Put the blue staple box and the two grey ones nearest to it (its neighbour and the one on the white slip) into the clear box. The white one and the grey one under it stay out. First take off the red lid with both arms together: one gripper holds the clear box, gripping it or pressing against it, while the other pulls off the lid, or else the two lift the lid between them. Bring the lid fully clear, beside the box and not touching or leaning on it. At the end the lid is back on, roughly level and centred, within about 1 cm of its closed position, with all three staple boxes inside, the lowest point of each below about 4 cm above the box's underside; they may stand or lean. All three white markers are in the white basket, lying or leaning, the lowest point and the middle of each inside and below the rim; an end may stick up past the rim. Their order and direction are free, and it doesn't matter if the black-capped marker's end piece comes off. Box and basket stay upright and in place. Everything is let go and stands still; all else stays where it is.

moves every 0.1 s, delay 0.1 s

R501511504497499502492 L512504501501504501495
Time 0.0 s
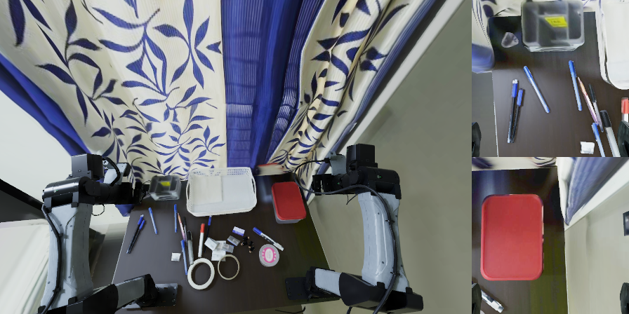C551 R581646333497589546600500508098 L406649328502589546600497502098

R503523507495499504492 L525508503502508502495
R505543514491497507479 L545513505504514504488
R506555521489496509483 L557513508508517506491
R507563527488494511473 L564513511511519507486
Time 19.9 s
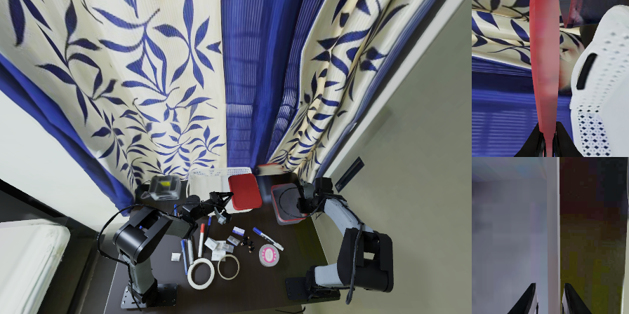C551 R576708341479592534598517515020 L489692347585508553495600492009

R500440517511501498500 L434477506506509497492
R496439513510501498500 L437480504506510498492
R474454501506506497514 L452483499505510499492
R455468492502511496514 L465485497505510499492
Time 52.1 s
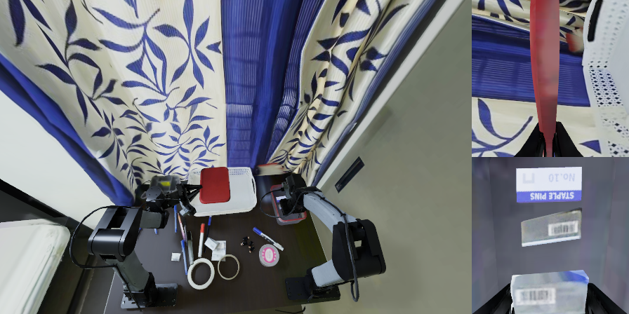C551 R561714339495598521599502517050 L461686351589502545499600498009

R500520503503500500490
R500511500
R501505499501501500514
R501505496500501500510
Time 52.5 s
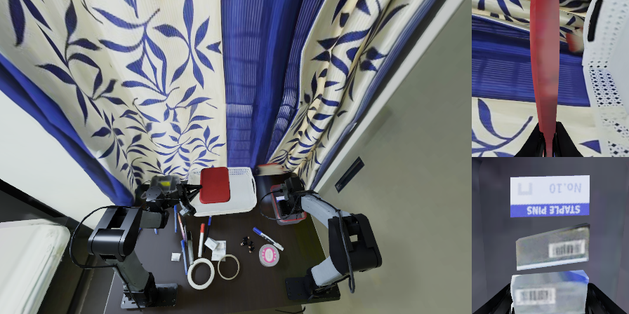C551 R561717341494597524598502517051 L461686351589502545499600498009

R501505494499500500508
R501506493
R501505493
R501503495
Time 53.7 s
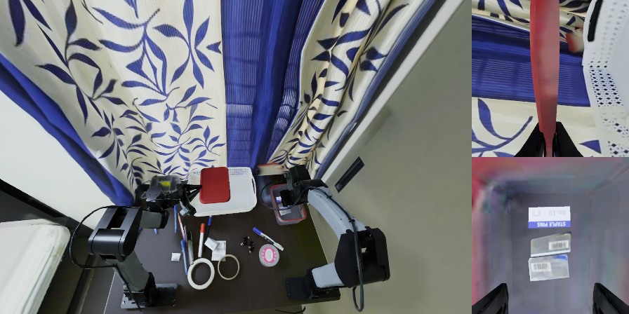C551 R561691344494596528599502517042 L461686351589502545499600498009

R517456488475500497460
R516474481473499497479
R510491472477498498492
R504495475484498499500
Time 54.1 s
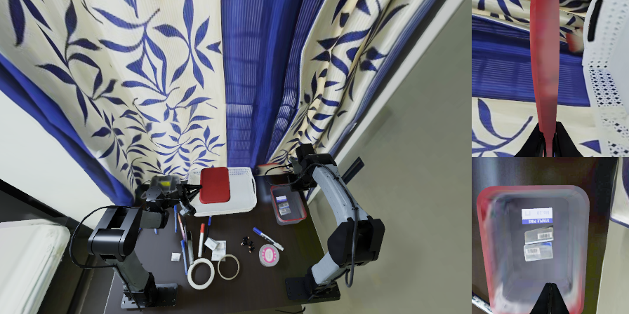C551 R566678348497599511599501515000 L461686351589502545499600498009

R502498480490498499500
R501498487494498500500
R500497493496499500500
R500497495
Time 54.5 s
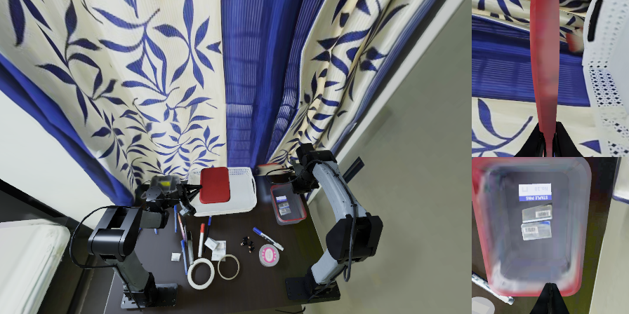C551 R566678344497600505599502516000 L461686351589502545499600498009

R500497497
R500499498
hold
hold
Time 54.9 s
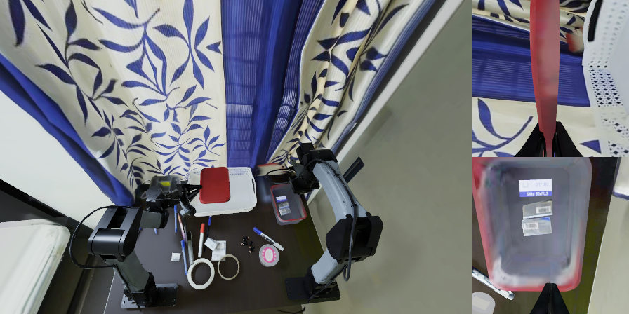C551 R566678343498600503599502516000 L461686351589502545499600498009

hold
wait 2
L513501497
L527502493500499500492
L549504486500498500492
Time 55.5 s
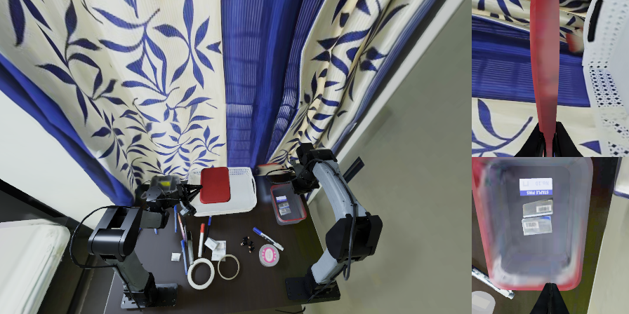C551 R566678343497600503599502516000 L464686350590502544499600498009

L563506483500496501492
L570504483501493501492
L571503487502491501492
L570504490502489500492
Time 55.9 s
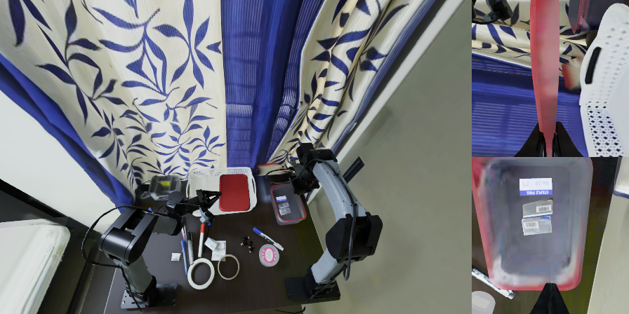C551 R566678343497600503599502516000 L490688341591504540497600496009

L569506494502488500492
L570507497502487501492
L570506497502487501492
L570507497501487501492
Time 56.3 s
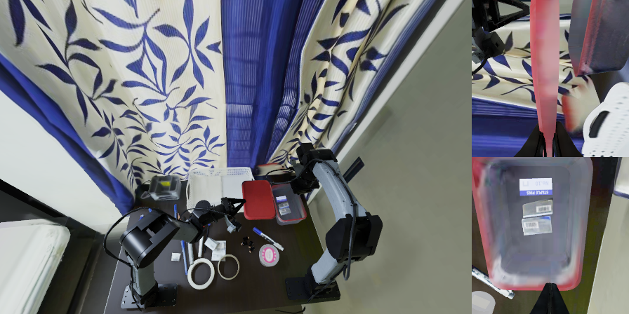C551 R566678343497600503599502516000 L516690334590504543497600498009

L570510497501487501492
L561514502500489502492
L552516506500490503492
L540515511500491503492
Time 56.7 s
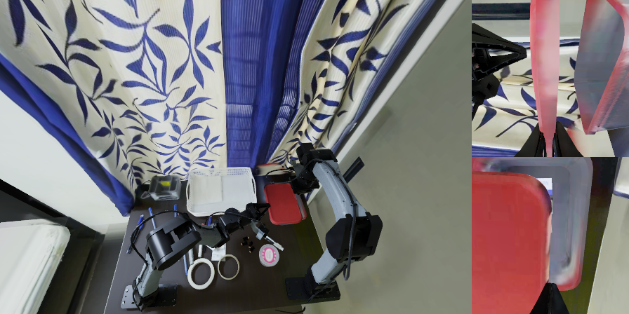C551 R566678343497600503599502516000 L540691330588503547497600499009

L534515514500492502492
L520513511500494502492
L509511508500496502492
L503508503500498502492
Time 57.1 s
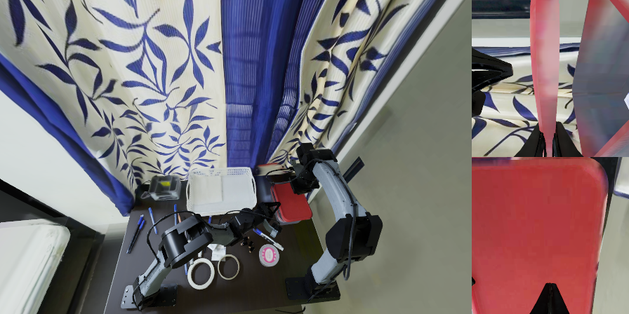C551 R566678343497600503599502516000 L548694334586505551495600498009

L502505502
L503504502
L503503502
L503503502
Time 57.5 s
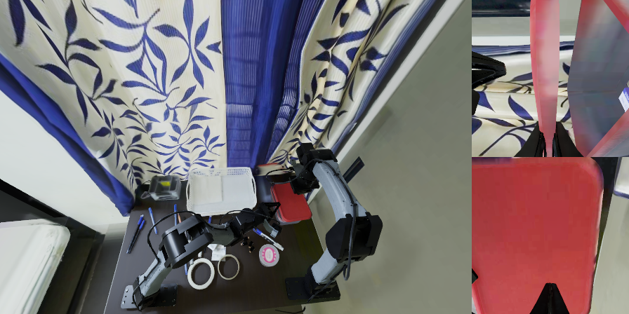C551 R566678343497600503599502516000 L548694334585506552495600498009

L502502501
hold
L501498500
L500497500
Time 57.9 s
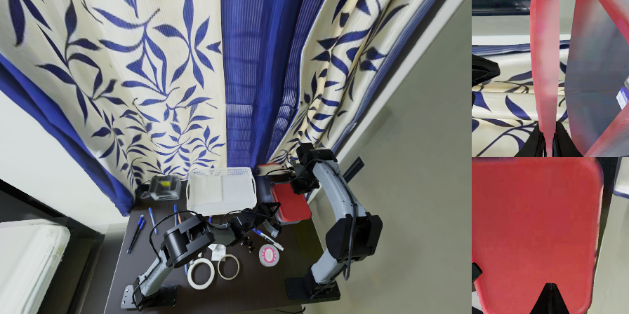C551 R566678343497600503599502516000 L548696335585506553494600498009

L500498500
hold
hold
hold
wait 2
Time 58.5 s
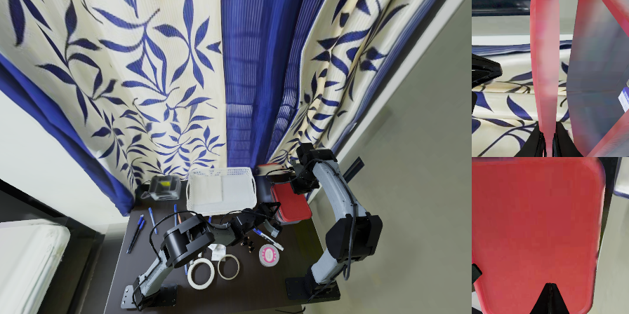C551 R566678343497600503599502516000 L548695335585506553494600499009

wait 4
L499504503499501501492
L497507505499502501492
L496510508499503502492
L496512509499504502492
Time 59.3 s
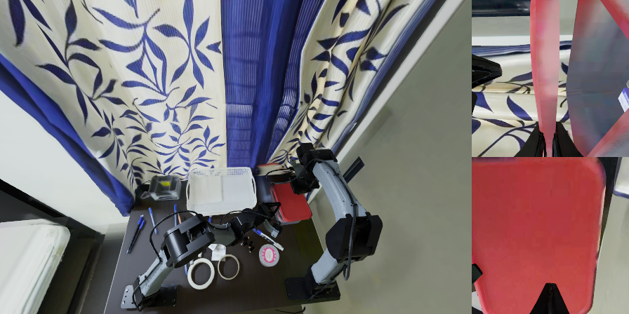C551 R566678343497600503599502516000 L548696335585506552494600498009

L496508509499503502492
L498503505
hold
L502499499
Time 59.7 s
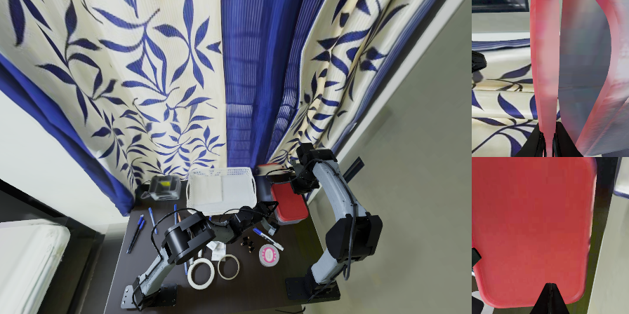C551 R566678343497600503599502516000 L547699337586508551493600497009

hold
hold
hold
hold
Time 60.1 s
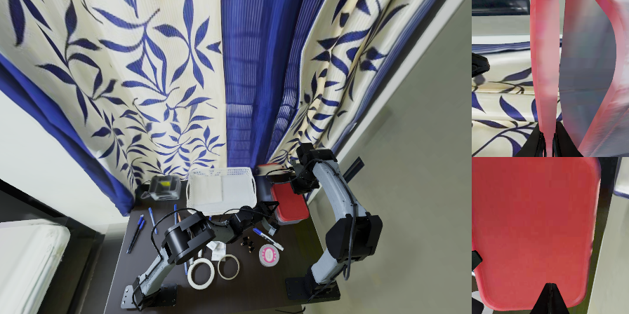C551 R566678343497600503599502516000 L547698337587507549493600498009

hold
hold
hold
hold
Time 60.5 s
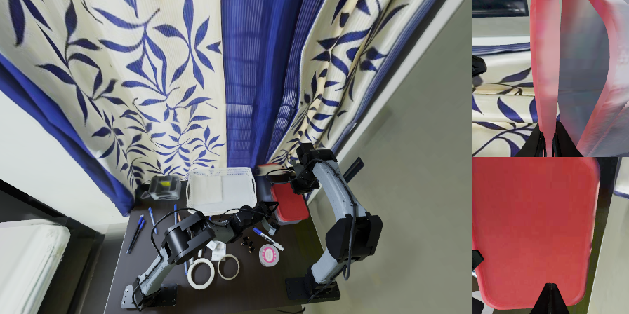C551 R566678343497600503599502516000 L547699337587508549492600497009

L500498500
L500498500
L500498500
R502510501 L500499501
R503519503 L500499502501501499492
R504529503 L500500503
R504533504 L500502504
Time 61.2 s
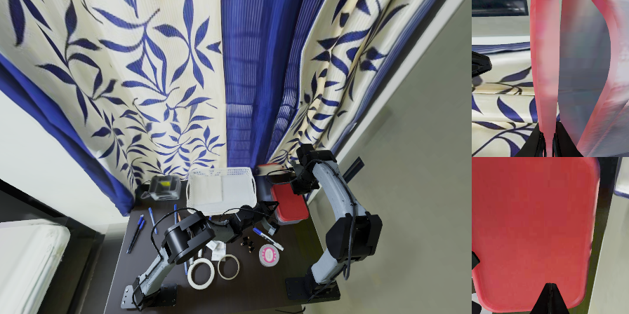C551 R567681343498600501599502515000 L547698337587508549492600498009

R504533507 L500505502
R505533509 L500508500
R503529508 L500510499
R501526506 L500510499
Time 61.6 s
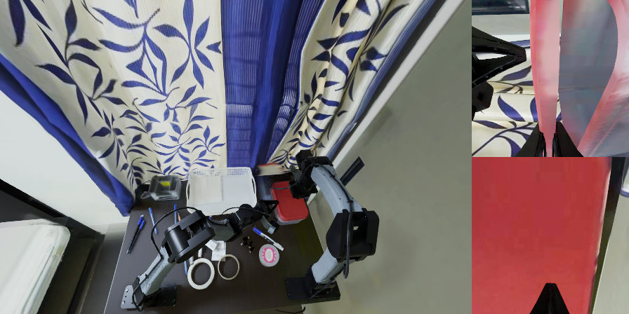C551 R568691344498600501599502515000 L547699338587508549492600498009

R500522505 L500507499
R500520504 L500505499
R500518502 L500502499
R500516501 L500502499
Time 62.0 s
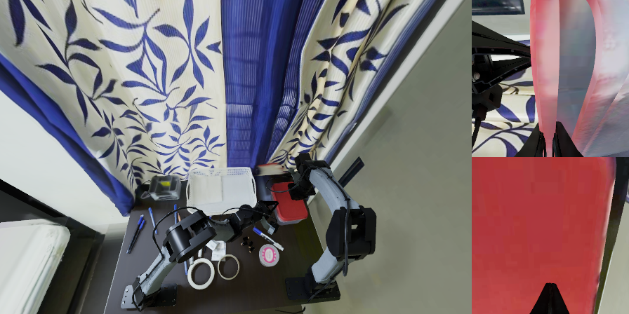C551 R568695345498600502599502515000 L547700338587508549492600497009

R500512500 L500501499501501499514
R500509500 L500499499501501498512
R500508499 L497497497501501498511
R500507498 L493499496
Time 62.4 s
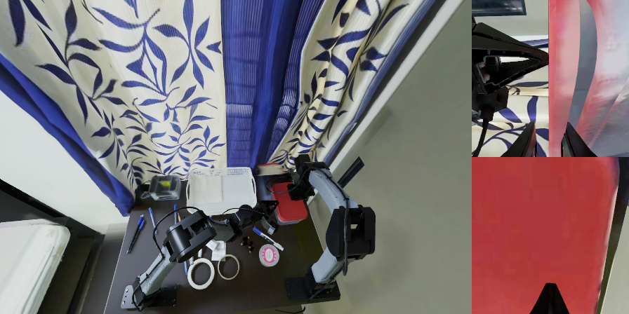C551 R568696345497600504599502515000 L547699338587507548493600499020

R500507498 L486500493499500502505
R500507497 L479501490497500504505
R500506498 L476495488497500505507
R500504499 L475494487496500506505
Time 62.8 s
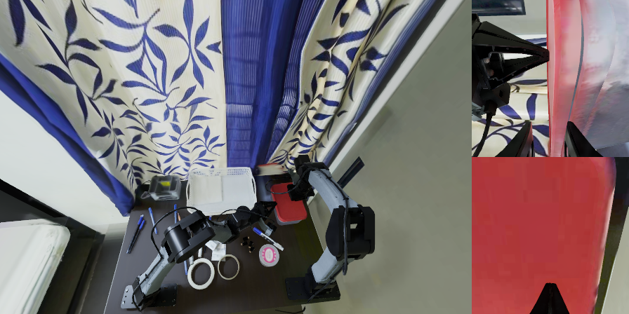C551 R568697345497600503599502516000 L543701336587510548490599496027

R500492499 L473485489495500509500
R500481499 L469480491494500513500
R499470498 L461484490488493510500
R498461498 L455493487482486507500
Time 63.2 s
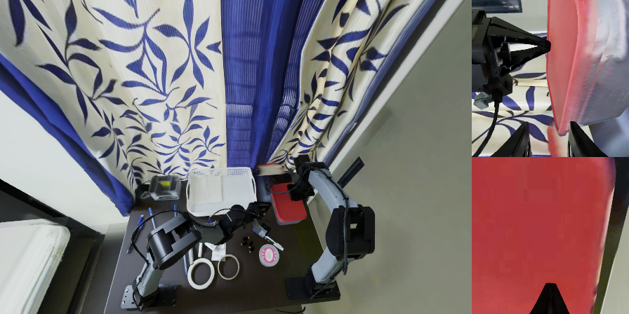C551 R568695346497600503599502516000 L534692333586517549485599493029

R485457485498491501500 L451513482474477502500
R472457471494483501500 L449524483470470497500
R456468456491472502500 L450525481469466493500
R446478446490466503500 L448519484470462490500
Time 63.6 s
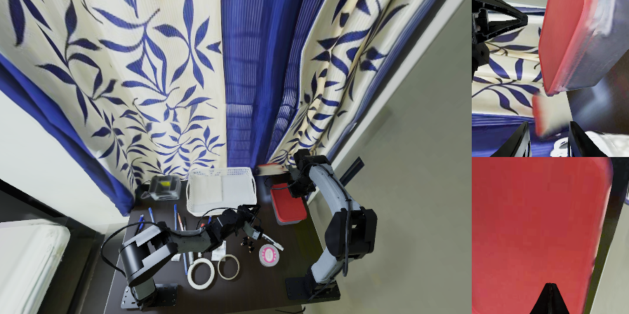C551 R562686342497600498596503529000 L522695326574529560489594468029

R446496443490465503500 L445513488471460488500
R449513442489466503500 L443511489471458487500
R455529448490469502514 L440515488471458488500
R458537457492472503510 L439520485471458489500
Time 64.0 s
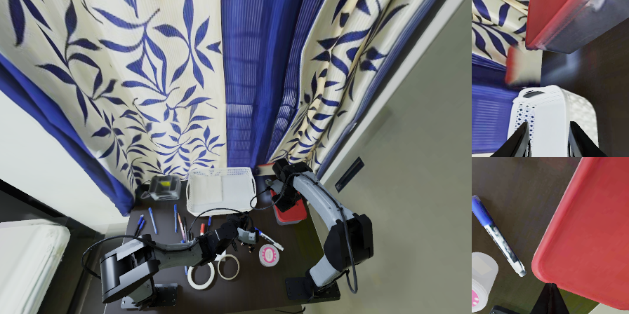C551 R545691324500599483579511561002 L511694321555538574517582445029

R463540468496476504524 L436525483471458490500
R465540477498480505515 L434527481470458491500
R471534486500484504517 L433526481471458492500
R476529491500488504509 L434522480471458492500
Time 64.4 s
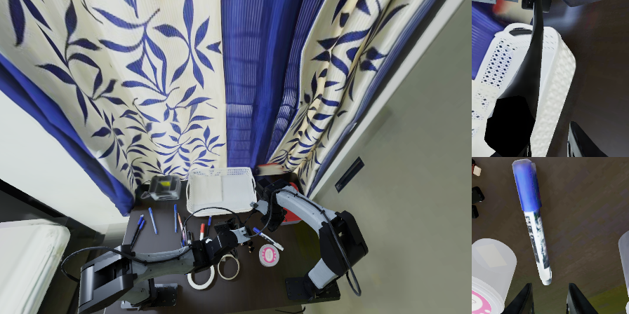C551 R536706313503597476562517577029 L497699317533555577548560436029

R484515497501493503505 L437517479473458491500
R490505500501496503500 L437515477473458491500
R493498501501498502500 L435516475473459492500
R495497499 L435516473472460493500
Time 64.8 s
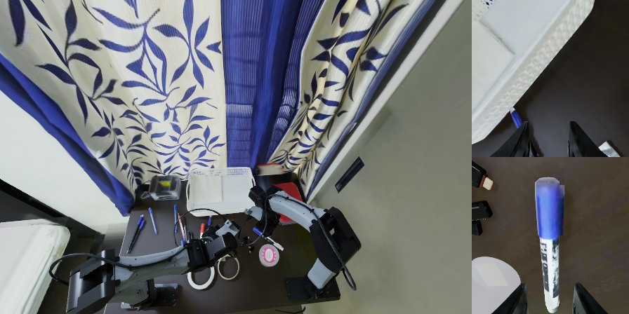C551 R533710313503597477558517580034 L483701312514571569577536447029

R496497498 L436516472472460492500
R497497497 L438515471471460492500
R497497498 L440514469471461492500
R498497498 L441514468471462492500
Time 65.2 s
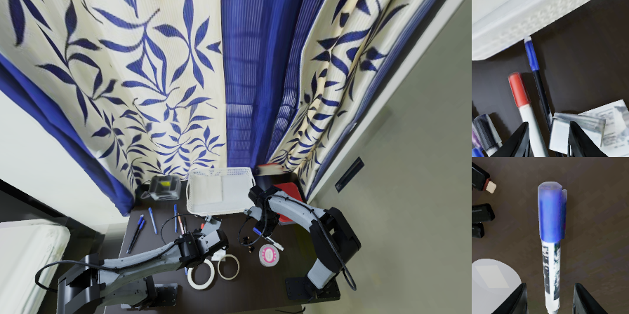C551 R532710312502597477557518580034 L466705307500588548597511478029

R499497499 L444513467472465493500
R500497499 L446515465472467494500
R500497500 L453516465475474497505
R500498500 L461515467478479499505
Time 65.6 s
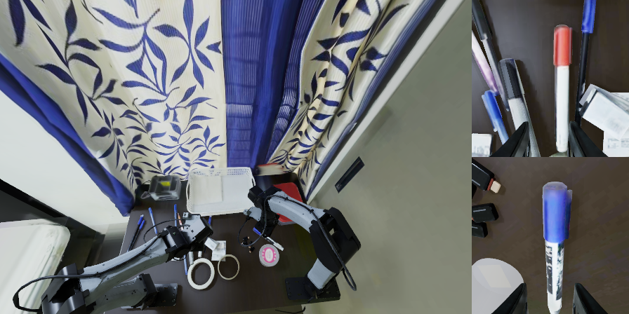C551 R532710312502597476557518580034 L454706303500596530600498507031

R500498501 L472512472484488501500
L479509478488493503500
L484508481492497504500
L485507484494498505500
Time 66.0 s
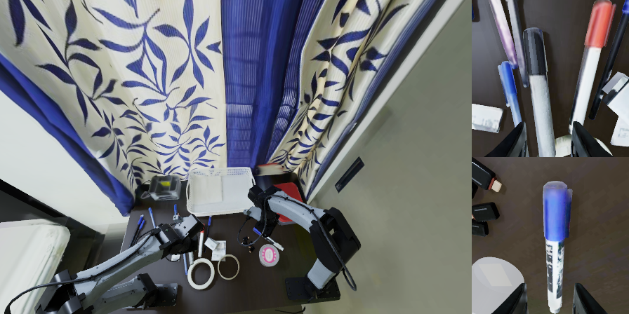C551 R532710312502597476557518580034 L451708300502598520598495517033

L485506485495498505500
L484506486495499506500
L486505488496499505500
L491503492497499504500
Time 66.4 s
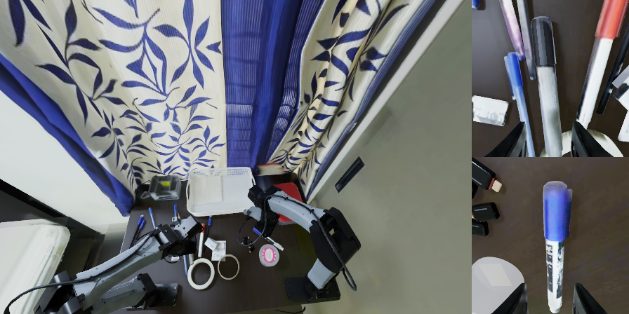C551 R532710312502597476557518580034 L449709298499599517598498518033

L495502496
L497500499
L499500500
hold
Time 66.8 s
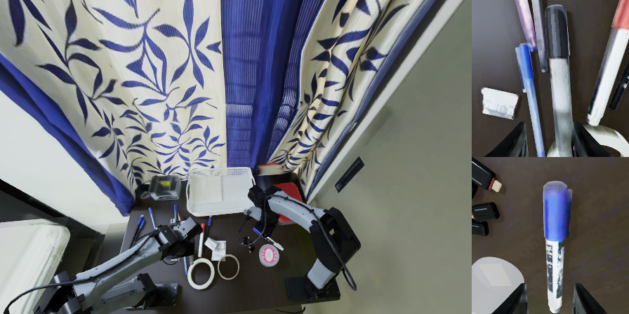C551 R532710312502597476556518580034 L448709296497599515598500519033

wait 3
R501507498 L504507502501497500500
R502515495 L508515502501494500500
R503523494500499500500 L509522502500493500500
R503528493 L510525503501494500500
R501528497 L508523505502495499500
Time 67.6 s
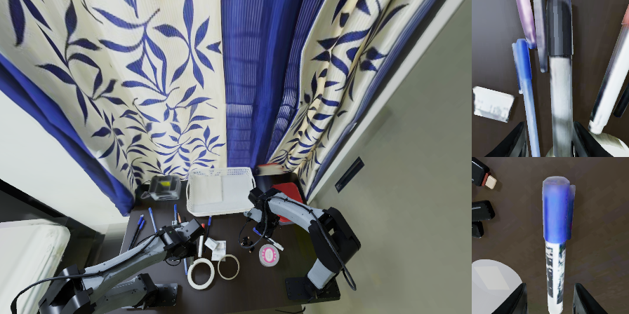C551 R533713310503597476556518580034 L448715296495599513597502524033

R499528499 L507521505503497498500
R499522500 L506513506503498498500
R499516499 L506507505
R500511499 L506502505
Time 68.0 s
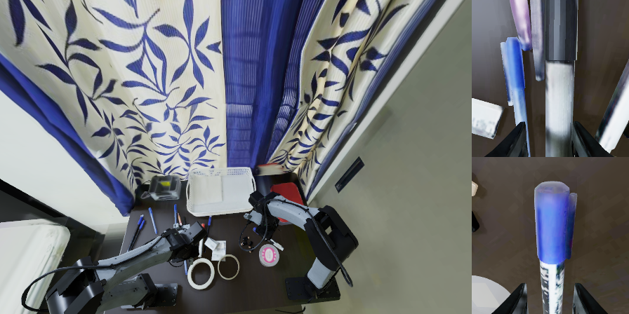C551 R533718311502597477556518581034 L449720296495599514596501527033

R501510497 L504502503
R502509496499499499466 L502502502501501500466
R502509495499499499466 L501502502500501500466
R502508495499499499485 L500501501500501501483
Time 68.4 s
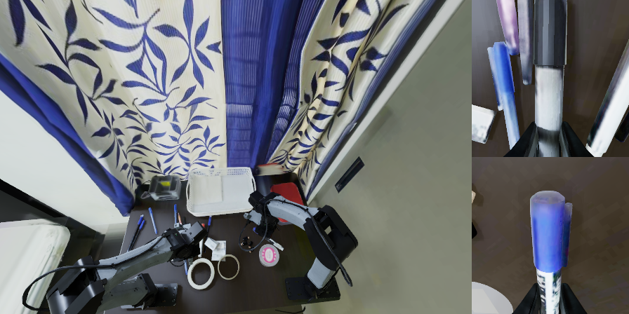C551 R532719311501598478556518581015 L450720297496599515596500527017

R502507496499499499486 L500501501500501501483
R502507496499500499486 L500501501500501500483
R502507496
R502507496
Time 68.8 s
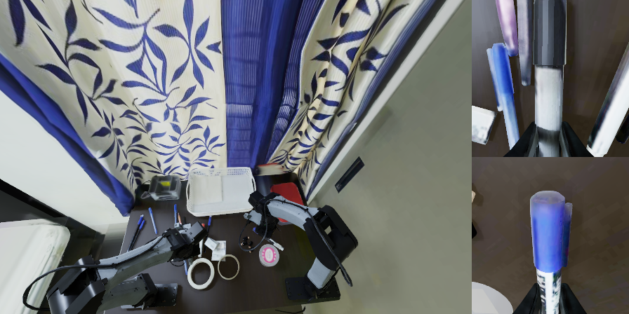C551 R532719311501598478556518581015 L450720297496599516596500527017

R502507496
R502507496
R502507496
R502507496
R502507495
R502507496
R502495496 L501488500
R502482496 L501475500
R496465506500502501490 L503453506501502500490
R489449518502505503490 L504435511503503499490
R478442537506509506490 L504426521504506500490
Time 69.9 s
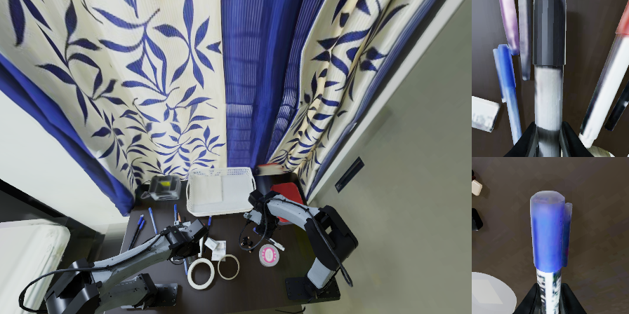C551 R531713313501598478556518581015 L452710299497598517596498526017

R474445545507513508490 L500426527505509503490
R473452550505516508490 L499446543503509505490
R473462551503518507490 L501468556502510506490
R471471554502519508490 L504491567501510506490
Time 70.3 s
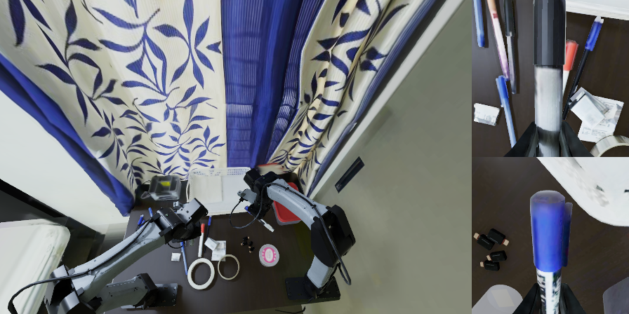C551 R519695331488599490563515576015 L455690314498597524597496522017

R470474556503520509490 L509500572502511504490
R468479560505521510490 L515501578505511501490
R466484563506522511490 L519500583507511499490
R466496562506522511490 L520506583507510498490
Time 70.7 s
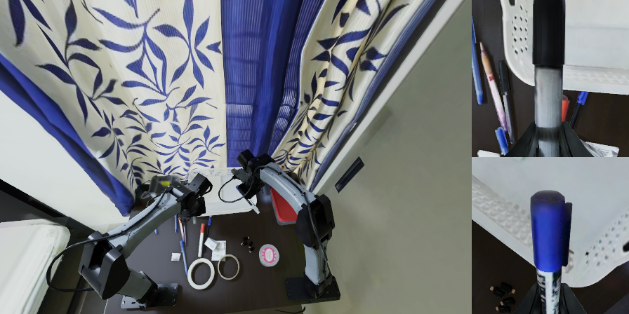C551 R508688350477597500573517566015 L457694337494597523599502516017

R467505562506522511490 L520513582507509498490
R477526548499516505490 L516528565505507498490
R485542536493509500490 L513538549505506498490
R494549521490504497490 L509542529504505497490
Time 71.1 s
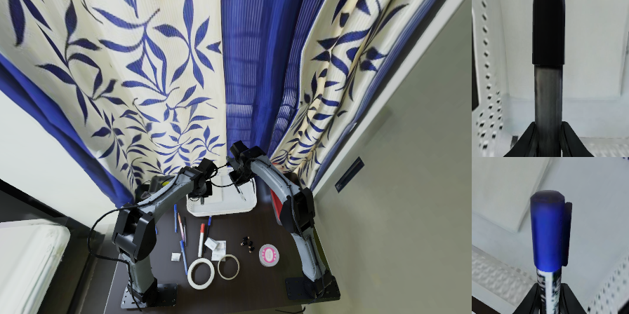C551 R498694365472596505581520555015 L460705357494597525599503511017

R502550508488502495490 L507541519504504496490
R505538500491502497490 L505536512504503496490
R503527502496502499490 L505530511503502496490
R502513504 L506516511504502496490
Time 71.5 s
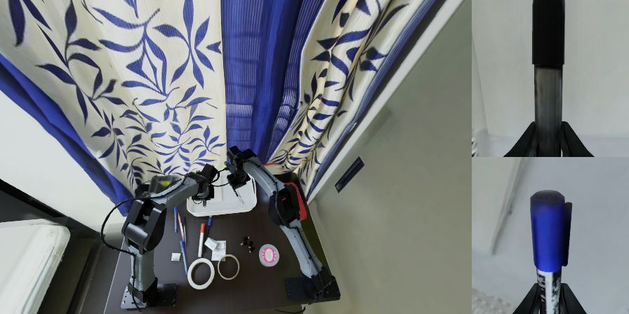C551 R499711366478597494582522552015 L460719359495596526599503510017

R501506506 L506506511503502496490
R500501508502502502520 L505500509503501496520
R500501507502502502520 L504499507502501497520
R501501506501502502517 L503499505501501497517
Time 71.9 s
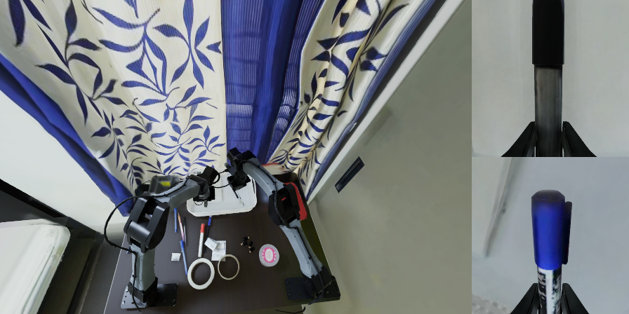C551 R499711366478597494582522552033 L461720361496596529600502509036

R501501505 L502500504
R501499505 L502500503
R500499503 L501500502
hold
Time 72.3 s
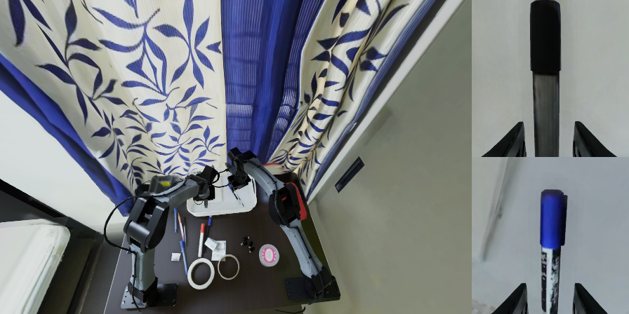C551 R499712368477597495583522552033 L461720361498596529600500509036

hold
R499484500504501502500 L501488500
R500470500508502504500 L500476500
R510448493513505506500 L500455495
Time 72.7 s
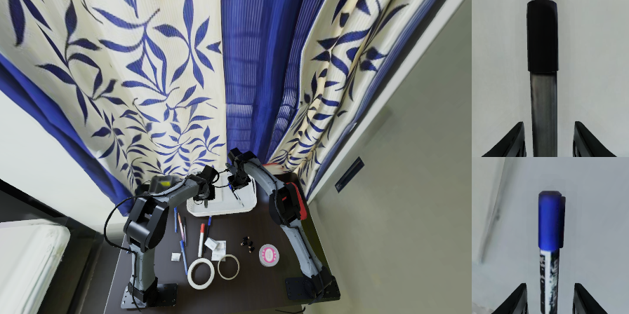C551 R500713366477597494583523550033 L462719361498596528600499509036

R517426490520507508500 L500438490
R535430480520509505500 L497432468
R550445476518511502500 L496432449502501500500
R561468470513513498505 L494453429501503500496
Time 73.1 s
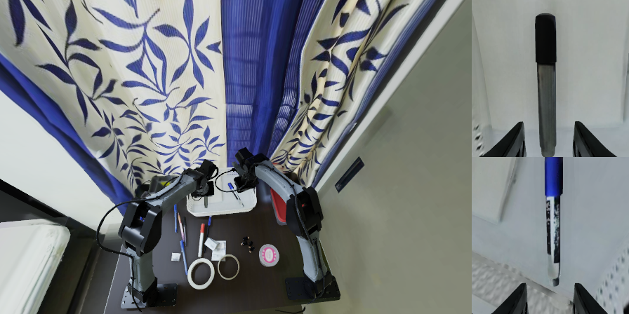C551 R510694355472596508585521547033 L462703357499595530600498507036

R566482467509514495505 L493476419499504502500
R566484466508514494500 L490503419498504503500
R565480465508513494500 L490516425499503502500
R566478463508512494500 L492525438
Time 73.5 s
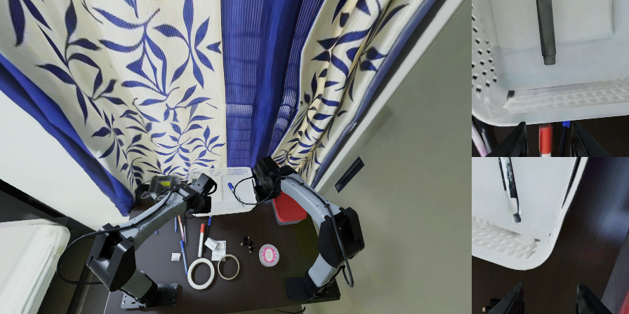C551 R533690341478596515592516535038 L461702329500597525600500498033

R568480460508512493500 L495528452504498499500
R570483455505512492505 L499523470506496498500
R571485452503511491505 L500518481507495498500
R568487452502509491505 L502506495508494497500
